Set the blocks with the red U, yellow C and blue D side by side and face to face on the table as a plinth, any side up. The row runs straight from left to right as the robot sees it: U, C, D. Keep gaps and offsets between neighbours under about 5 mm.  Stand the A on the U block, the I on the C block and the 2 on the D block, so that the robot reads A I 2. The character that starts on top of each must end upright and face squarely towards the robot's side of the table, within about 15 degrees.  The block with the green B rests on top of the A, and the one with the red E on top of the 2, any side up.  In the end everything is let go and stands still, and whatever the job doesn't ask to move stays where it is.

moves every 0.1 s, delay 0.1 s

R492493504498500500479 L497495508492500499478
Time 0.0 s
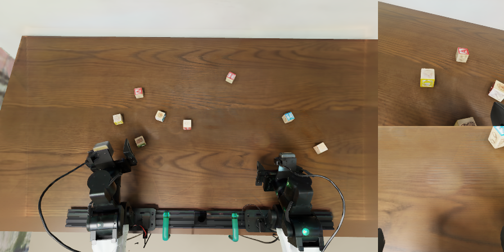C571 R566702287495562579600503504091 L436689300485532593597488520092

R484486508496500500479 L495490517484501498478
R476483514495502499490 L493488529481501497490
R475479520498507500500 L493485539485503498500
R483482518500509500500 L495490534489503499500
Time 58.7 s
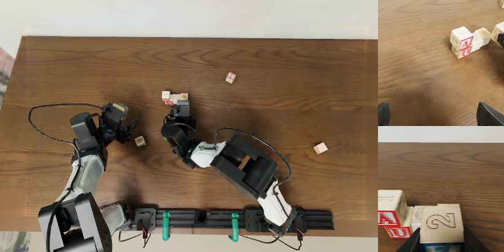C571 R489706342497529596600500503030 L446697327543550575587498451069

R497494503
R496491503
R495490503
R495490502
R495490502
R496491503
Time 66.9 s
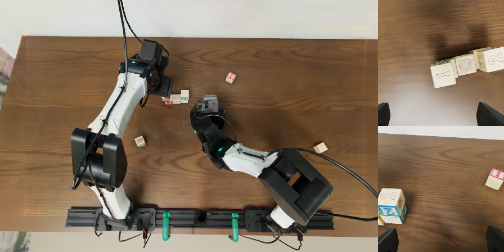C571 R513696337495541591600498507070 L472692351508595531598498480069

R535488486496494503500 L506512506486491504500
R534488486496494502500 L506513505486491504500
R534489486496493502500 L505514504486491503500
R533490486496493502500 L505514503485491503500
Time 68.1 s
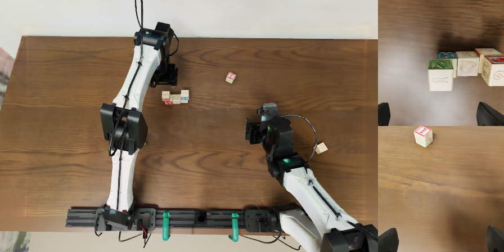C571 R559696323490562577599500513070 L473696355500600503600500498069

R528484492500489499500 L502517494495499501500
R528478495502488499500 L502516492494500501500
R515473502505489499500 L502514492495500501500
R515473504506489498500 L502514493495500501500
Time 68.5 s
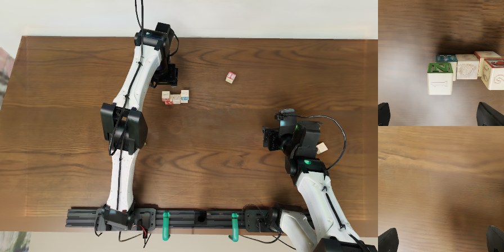C571 R570698318488569572599502515070 L474697356500600503600500499069

R521481499503489498500 L502514492495500501500
R532487495500491498500 L503511494496500501500
R521487500501491498500 L503509495497500501500
R521485501503490497500 L503506497
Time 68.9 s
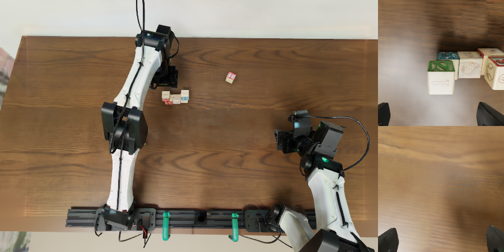C571 R580698314485572567598503518070 L474699354499600500600501499069

R527484499502490497500 L501504498
R536485496501491496500 L500502500
R525484501504490496500
R525484502505490495500
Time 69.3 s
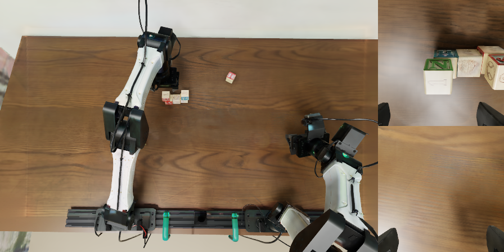C571 R590699311483577562598505521070 L474701354498600499600501499069

R529486499503491496500
R538488497501492495500
R528487501503492495500
R528489500503491494500
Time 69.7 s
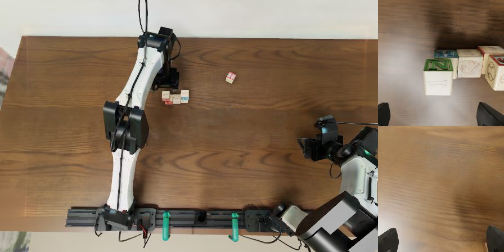C571 R601699307481580557597505526070 L474701354498600499600502499069

R532492496500491495500
R528492498501492495500
R525494499500492494500
R522496497498492494500
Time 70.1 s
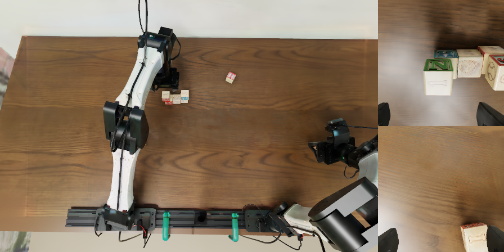C571 R608701304479582553595505530070 L474701354498600499600502499069

R524499496495492494500
R523501496494492493500
R521500498494492492500
R519500499494493492500
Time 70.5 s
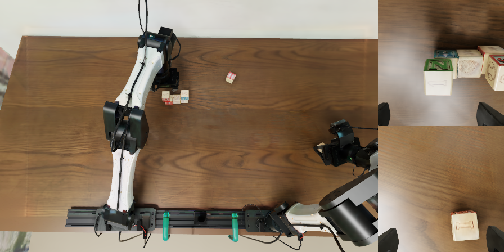C571 R613703302477586545593506537070 L474701354498600499600502499069

R517499500493494493500
R515500500493494493500
R511497502496495494500
R509498503498497495500
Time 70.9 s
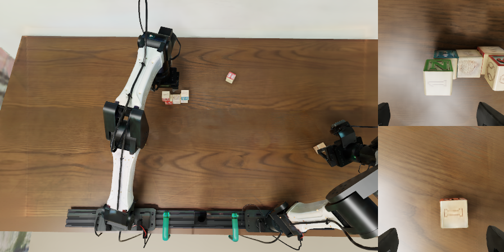C571 R617706301479591536591505541070 L474701354499600499600501499069

R508498504500498496500
R507500506501498497500
R505501506502498498500
R504499506
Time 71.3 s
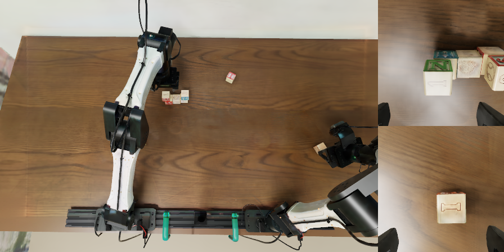C571 R618707300480592533591505542070 L474701354499600499600501499069

R502497505
R502497504
R502496505
R501496505
R502496504
R502496504
R502496504
R501496504
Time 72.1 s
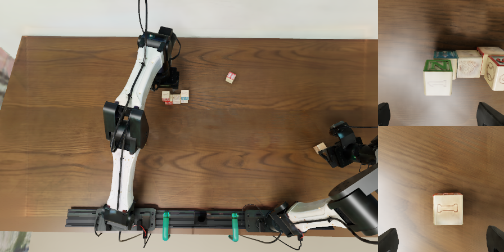C571 R619708300480592534590504543070 L474701354499600499600501499069

R501497503
R500498503
R499499502
R499499501
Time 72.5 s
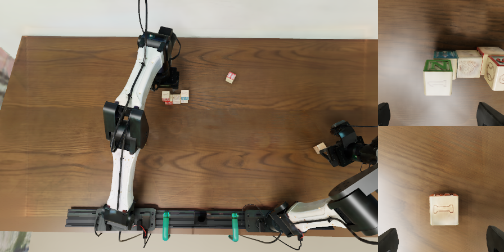C571 R620707301481592534590503543070 L474701354499600499600501499069

hold
hold
L501511499
L502521499500502500500
L501529495
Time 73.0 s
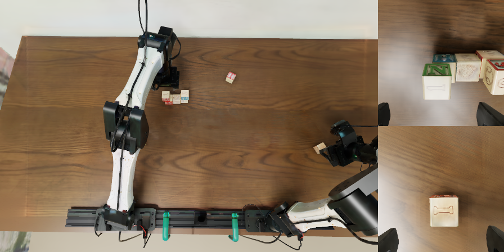C571 R619707301481592535590503543070 L475703355499600501600501499069

L501527492497502500500
L501519493
L500513494
L500507494
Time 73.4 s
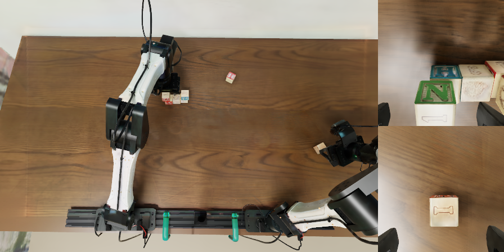C571 R619707301481592535590503543070 L475712355499600499600501499069

L500504494
L501502495
L501500495
L501500495
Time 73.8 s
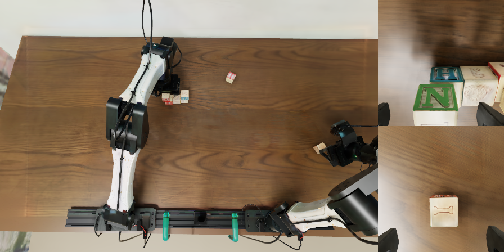C571 R619707301481592535590503543070 L475713354498600499600502499069

L501500495
L501498497500502500478
L501495499501501499478
L501494500501501499464
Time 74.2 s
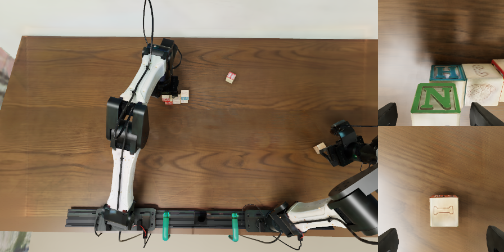C571 R619707301481592535590503543070 L474714353498600497600502497053

L501494500501500499474
L500493501502500500466
L500494501502500500470
L500494501502500500470
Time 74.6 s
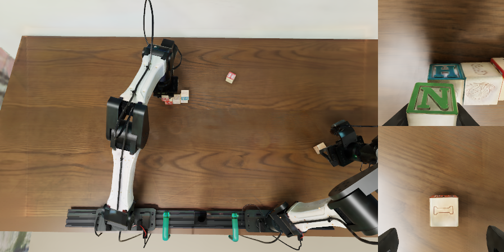C571 R619707301481592535590503543070 L475714353499600497600501497030

L500497501501500500470
hold
L501493504502500500490
L502485508504500499490
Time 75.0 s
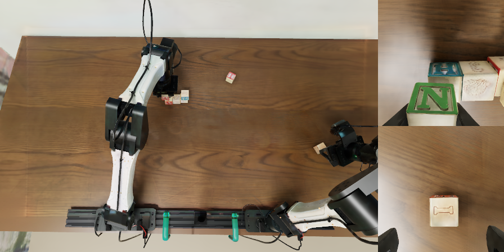C571 R619707301481592535590503543070 L475712353499600499600501497030

L502483508504500499490
L502481508504500499490
L501485506
L501488505
L502493502501498500490
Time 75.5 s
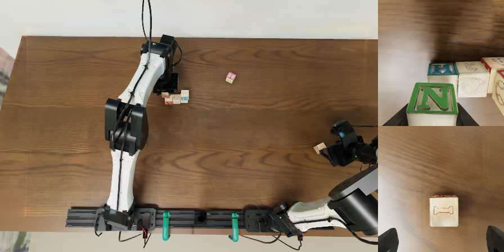C571 R619707301481592535590503543070 L475709355499600501600501497030

L502497500499496500490
L503499499499495501490
L503500501499494500490
L502501502500495500490
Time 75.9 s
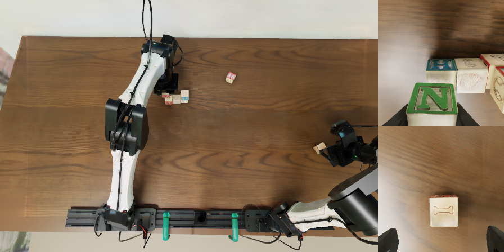C571 R619707301481592535590503543070 L476709353499600499600501498030

L501502503500496500490
L501505502
L500508502
L500508502
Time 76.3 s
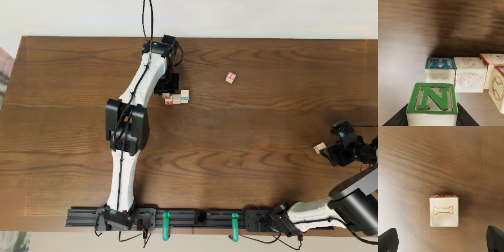C571 R619707301481592535590503543070 L476709353499600499600501500030

L500508500
L499508499
L500508499
L500507499
L500507499
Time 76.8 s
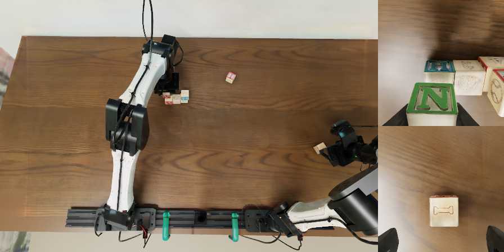C571 R619707301481592535590503543070 L476709354499600500600501500030

L500507499
L500507499
L499507499
L500507499
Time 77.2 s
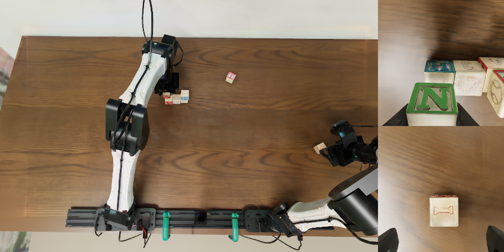C571 R619707301481592535590503543070 L476709354499600500600501502030

L499507499
L499507499
L500506499
L499505499
L500502499
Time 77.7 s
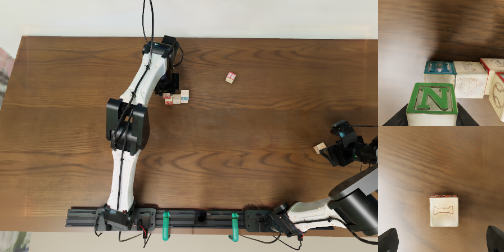C571 R619707301481592535590503543070 L476711354499600499600501502030

hold
hold
hold
L501502501
L502505501
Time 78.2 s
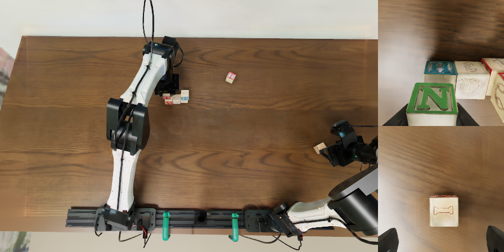C571 R619707301481592535590503543070 L476711354499600499600501502030

L502506501
L502505499
L501503499
hold
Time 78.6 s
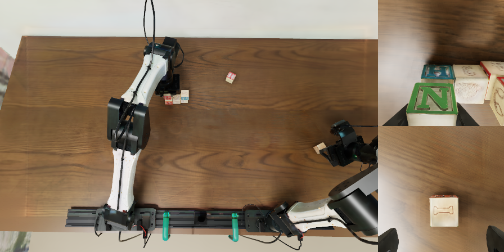C571 R619707301481592535590503543070 L477712354499600499600501502030

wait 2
L500507499498500501490
L500512498497500501490
L499512498497500501490
L499506499
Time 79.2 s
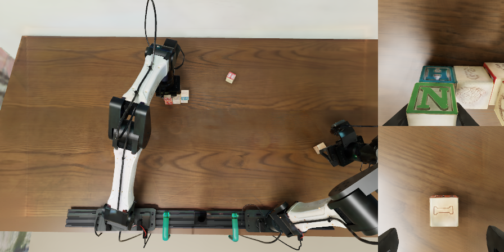C571 R619707301481592535590503543070 L477714353498600497600502502030

L500504499499500501530
L500502500499500500530
L500500500500500500524
L500496501
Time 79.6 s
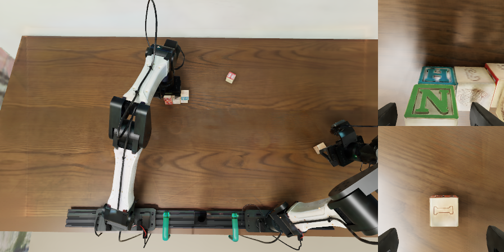C571 R619707301481592535590503543070 L477716353498600496600502502058

L501476506504500499500
L502457510508500498500
L502448509513503498500
L500447504517506499500
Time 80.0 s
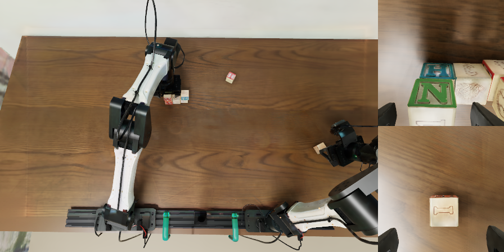C571 R619707301481592535590503543070 L477712354499600498600501502059

L512448504520509499500
L525449508522511499500
L521462507516508501500
L522475507513507502510
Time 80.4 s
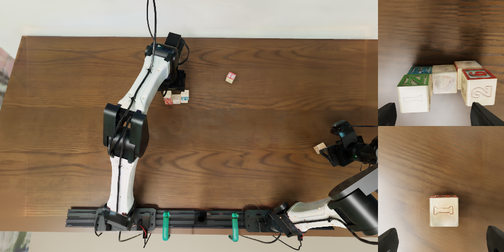C571 R619707301481592535590503543070 L485702356503599516600498493059

L524483513513505501510
L529484517514505501505
L523486512511504501500
L526488514512503501500
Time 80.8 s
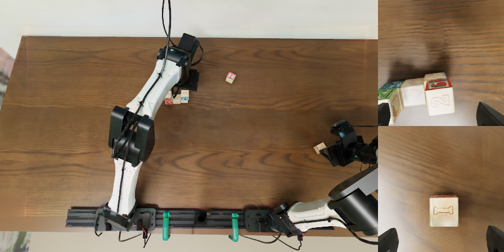C571 R619707301481592535590503543070 L495701358506597525599498486069

L528490518513503500500
L534492519514503500500
L526493515511502501500
L526492516511502500500
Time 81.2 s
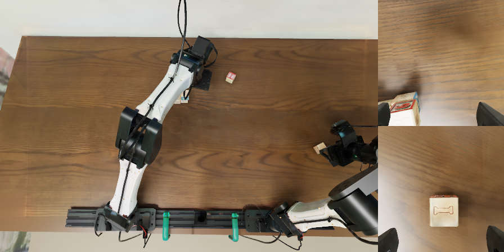C571 R619707301481592535590503543070 L505701362509593535598498481069

L529490520513502499500
L535491522515503499500
L526492515511502500500
L524499512511503500500
